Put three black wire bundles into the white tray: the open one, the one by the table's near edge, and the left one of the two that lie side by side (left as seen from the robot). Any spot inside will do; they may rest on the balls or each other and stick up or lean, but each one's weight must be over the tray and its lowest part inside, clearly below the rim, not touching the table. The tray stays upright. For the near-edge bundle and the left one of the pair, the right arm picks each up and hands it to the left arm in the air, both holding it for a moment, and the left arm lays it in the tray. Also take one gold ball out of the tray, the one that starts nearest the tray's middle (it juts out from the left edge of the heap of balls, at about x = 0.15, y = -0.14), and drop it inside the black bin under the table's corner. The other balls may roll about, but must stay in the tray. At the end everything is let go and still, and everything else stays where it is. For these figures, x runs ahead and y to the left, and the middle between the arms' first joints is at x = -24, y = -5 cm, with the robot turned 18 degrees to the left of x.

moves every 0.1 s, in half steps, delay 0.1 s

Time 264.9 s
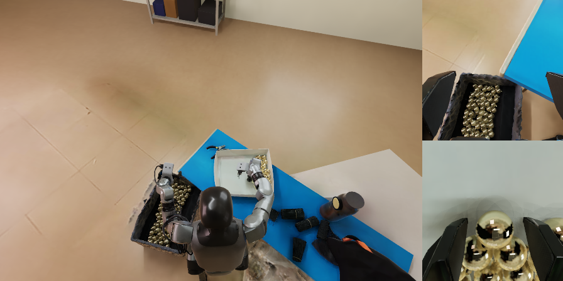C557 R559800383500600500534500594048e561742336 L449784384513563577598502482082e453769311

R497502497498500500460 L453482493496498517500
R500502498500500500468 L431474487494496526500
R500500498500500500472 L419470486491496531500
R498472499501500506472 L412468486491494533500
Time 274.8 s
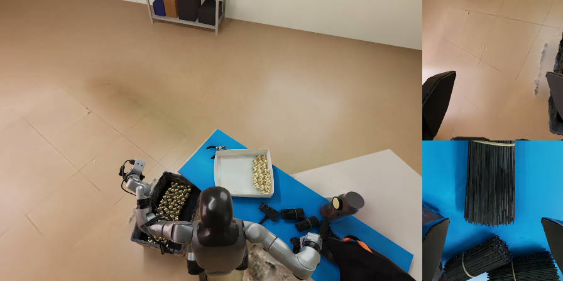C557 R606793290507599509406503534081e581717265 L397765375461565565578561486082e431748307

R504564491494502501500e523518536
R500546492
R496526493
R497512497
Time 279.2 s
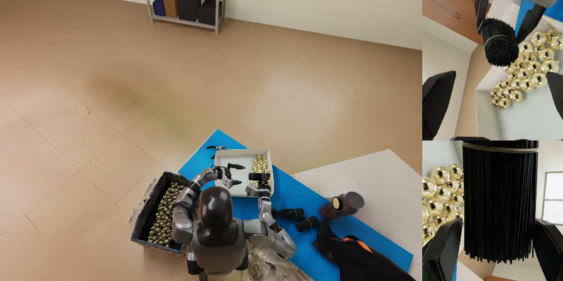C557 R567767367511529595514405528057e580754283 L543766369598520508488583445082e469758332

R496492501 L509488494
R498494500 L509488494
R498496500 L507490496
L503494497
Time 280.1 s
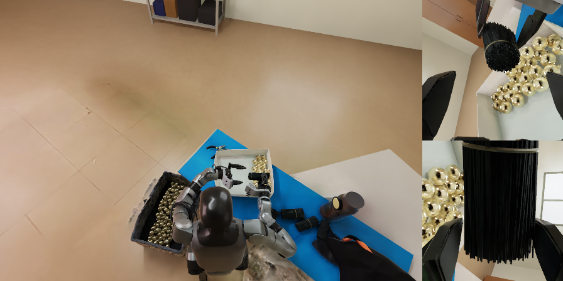C557 R567766367511528595513405527056e580754283 L546765367598517505488582445082e472757332

L569518498
L546526504
L518520506501498504460
L507514503500498502460
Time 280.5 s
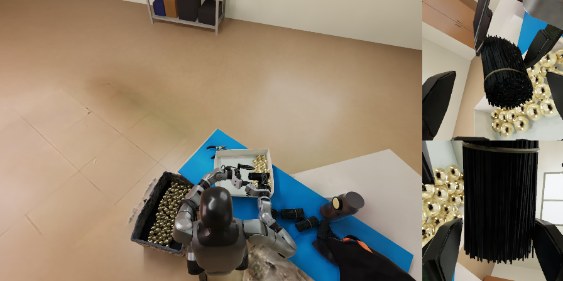C557 R567766367511528595513405527056e580754283 L557766367599516503488582443075e480755334

L498508500500500502460
L497504503500498500460
R500504498 L497502503500498500460
R500504498 L499502502500498500460
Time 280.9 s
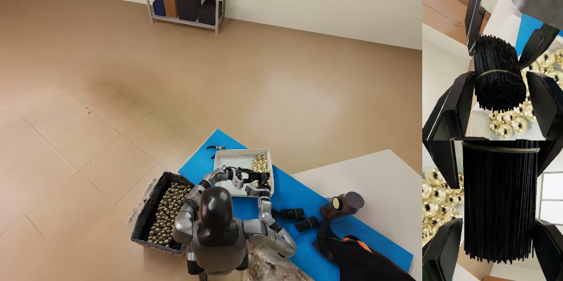C557 R567765367511527596513404526056e580754283 L557767367599517502488582443045e482754334

L500502502500500500460
hold
L497502503
hold
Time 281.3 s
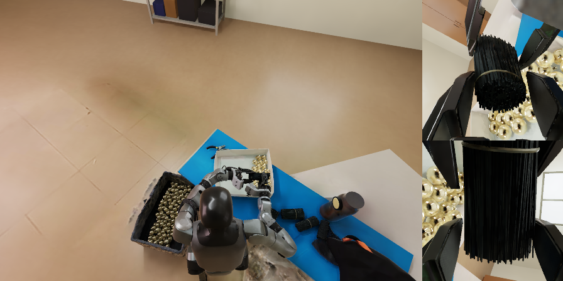C557 R567765367511528595513404526056e580754283 L557767366599516502488581443045e482754334

hold
hold
hold
L500500502
hold
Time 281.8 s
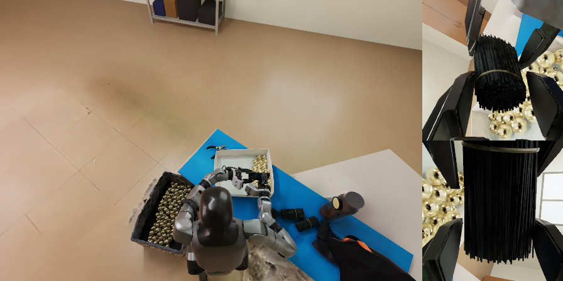C557 R567765367511528595513404526056e580754283 L557767366599516502488582443045e482754334

R500502500500500500526
R500502500500500500526
R502500500500500500521
L504492493
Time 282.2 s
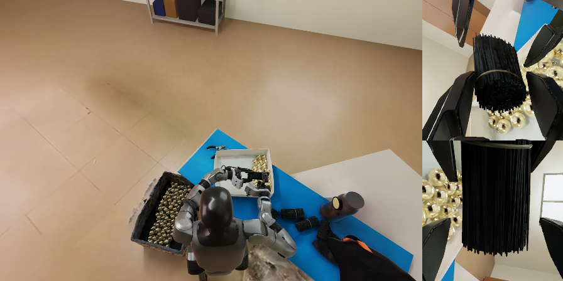C557 R566766367510528595513405527079e580753282 L556768368598518504487581443045e482754334

R530496472 L504494493
R557490444 L503494495
R567492425481500498500 L493508514480490494490
R560488430465498498500 L483518531459478491490
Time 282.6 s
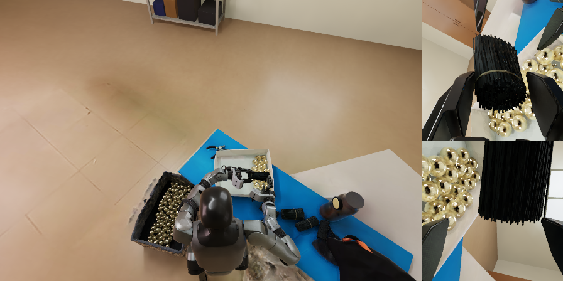C557 R575768357512535593513407534081e581745274 L556768367598517503488581442045e482755333

R544496444452496497500 L473528550434464489490
R535504455446498496500 L466532557421458488490
R530510460441500495500 L465530562416456485490
R531516456437502494500 L465532562416458485490
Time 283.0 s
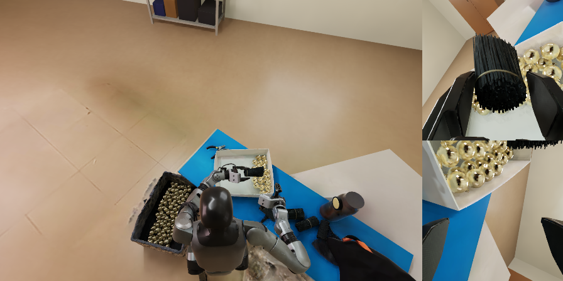C557 R582769348512564576509423564081e583731269 L551774376597515521511548413045e480759330

R534520453437504494500 L466536557416458485490
R540520450437504494500 L469538552416458485490
R541522447435504495500 L470538548420454490490
R541522445435504495500 L472538546423452496490
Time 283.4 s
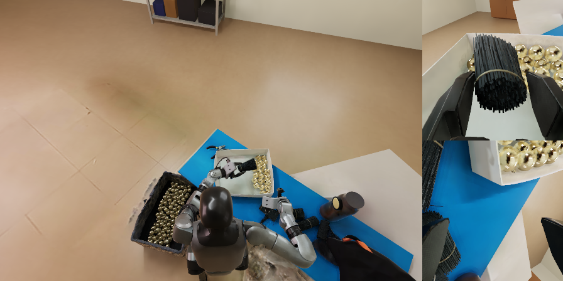C557 R586773341514586549506450586081e586724273 L545779386591520537536506407045e480761329

R548530433439500494500 L479534532432452506490
R556538423441496495500 L484532520440454516490
R547534438473490500500 L492530508452460522490
R534526459503486505500 L495538503460464524490
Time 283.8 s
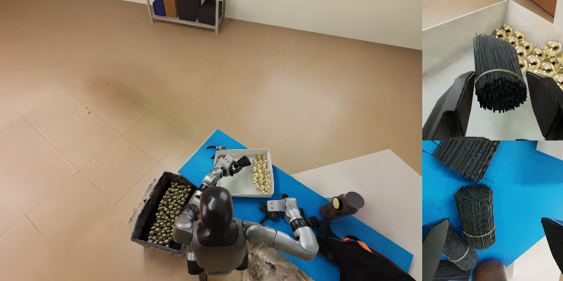C557 R593779331516597516502484599081e587719277 L541785392575541552564474428045e483760329

R520514479514490505500 L496546499475478516490
R510506491506494501500e493510481 L496546499490492509490
R507502496 L494532501
R509500496 L502510500
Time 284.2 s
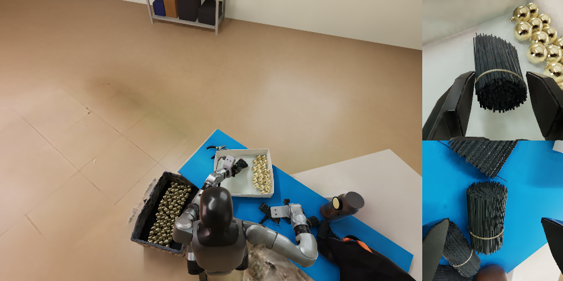C557 R595782328512597521496479598081e586720273 L540792392564555554575469441045e486758329

R509500494 L503502497502504501517
R509500496 L503500497502504501517
R507500496 L503502497503504503514
R506500499 L501506496
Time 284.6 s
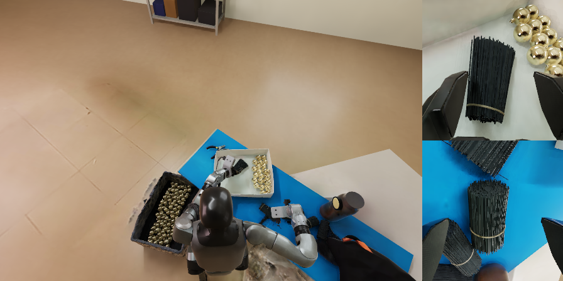C557 R595782327512597520497480598081e586720273 L540792392565553554575469441060e486758329

L501504496
L501502496
hold
hold
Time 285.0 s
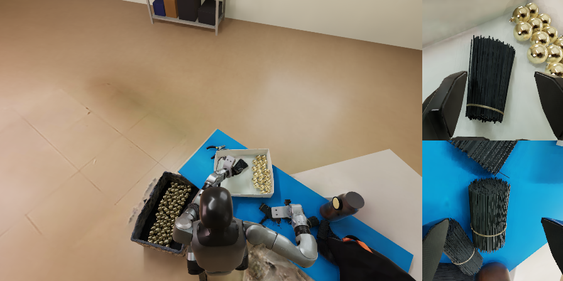C557 R596782327513597520497480598081e586721273 L540792392565554554574471440060e486758329

L500504498
hold
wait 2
R505532503 L493486496
R512566505 L488468491
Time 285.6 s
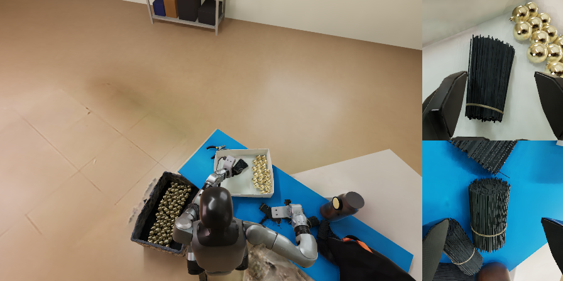C557 R596783328513597521497479598081e586722274 L540792391565554553574471440060e486759329

R513586503 L478440485503498497521
R514590499 L474424477506496492521
R512570491494504499500 L474426475510496489511
R509552486494504499500 L475434479511496487500
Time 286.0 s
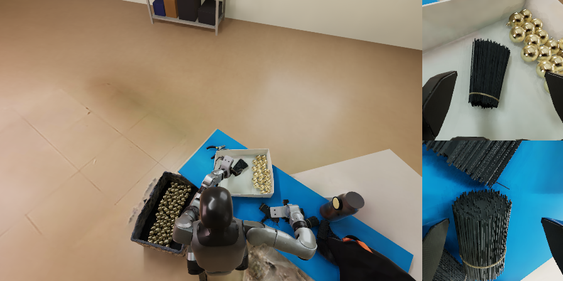C557 R597795331512597523497477597081e588725280 L536784389564553556575472440080e483763326

R505530485494502499500 L485460489508498492500
R502514491 L493480497503498495500
R501506494 L498494500
L498496500
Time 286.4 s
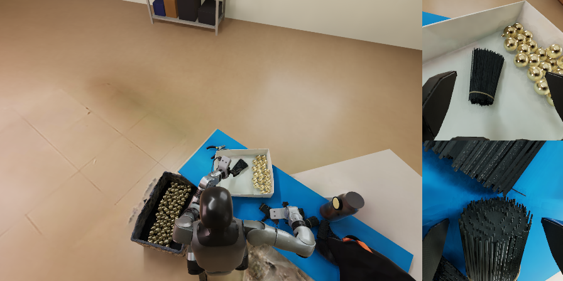C557 R598800330513597520498480598081e589727282 L534778387565548559575472440080e481765324

L500496500
hold
hold
hold
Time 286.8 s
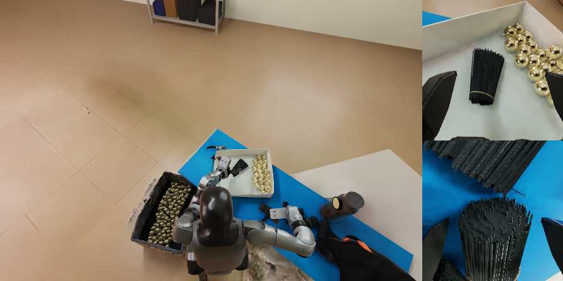C557 R598800330513597520498480598081e589727282 L534778387565548559575471440080e481765324

hold
hold
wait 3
R500502498500500500460 L490490486501508494500
R500502498500500500460 L478482474502516489500
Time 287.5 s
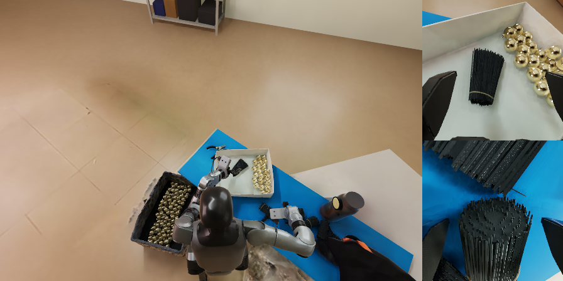C557 R598800329513597520498480598074e589727282 L534777386566547559574471440080e480766324

R500500500500500500460 L468472458502526483500
R500500500500500500460 L463466449501530479500
R500500500500500500460 L462464443501532477500
R500500500500500500460 L462464441503534477500
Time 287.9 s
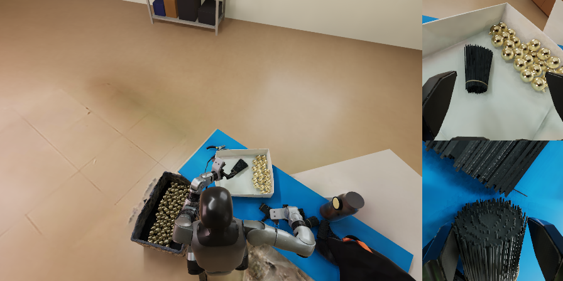C557 R598800329513597520498480598055e589727282 L527773378579539547560464429080e471768322

R499494506 L460466442505532476500
R499486515 L458470442505532476500
R500458525500502502490 L460470444509530475500
R498432535 L458472444509530475500
